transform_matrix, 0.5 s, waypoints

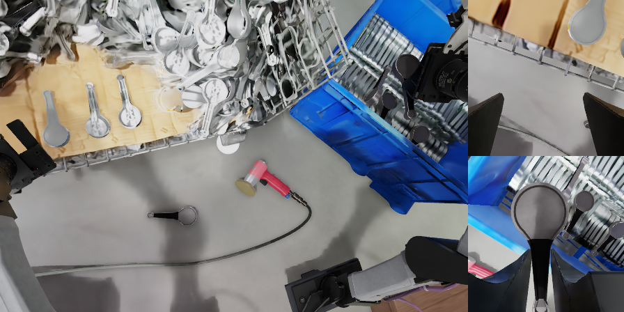R 429 -409 399, 57 -29 -77, -30 -94 14, 20. L 473 385 250, 48 17 -86, 33 -94 -1, 87. Camera 315 114 873, 12 -23 -97, -28 -94 19
right matrix: 0.765 -0.300 0.569 0.429 -0.152 -0.944 -0.293 -0.409 0.625 0.138 -0.768 0.399; gripper: 0.020
left matrix: 0.816 0.330 0.475 0.473 0.282 -0.944 0.171 0.385 0.505 -0.006 -0.863 0.250; gripper: 0.087

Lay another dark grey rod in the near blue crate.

right matrix: 0.578 -0.647 0.497 0.519 -0.479 -0.762 -0.435 -0.482 0.661 0.013 -0.750 0.267; gripper: 0.000
left matrix: 0.817 0.330 0.474 0.473 0.282 -0.944 0.171 0.385 0.504 -0.006 -0.864 0.250
